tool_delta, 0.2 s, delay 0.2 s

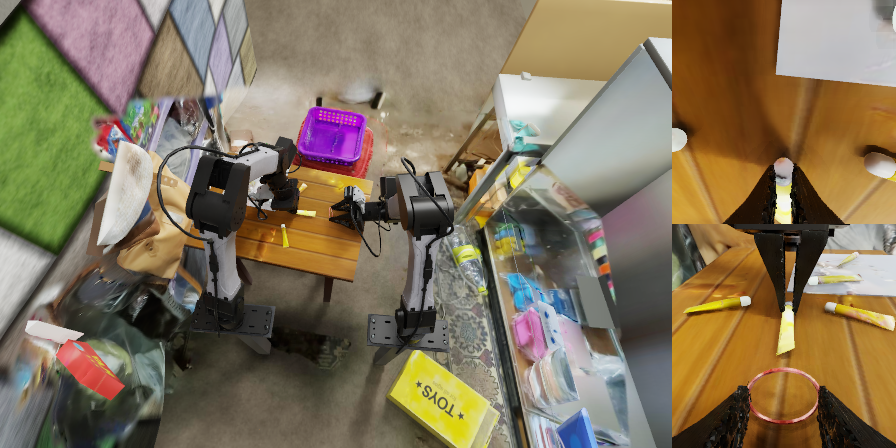R 16 934 521, -97 25 7, 9 6 99, 41. L -107 940 535, 22 97 -8, 11 6 99, 10. Camera 949, 2 89 46, 100 -2 0

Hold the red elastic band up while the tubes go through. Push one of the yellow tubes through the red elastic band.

R508509497498501494493 L477506486494495496490
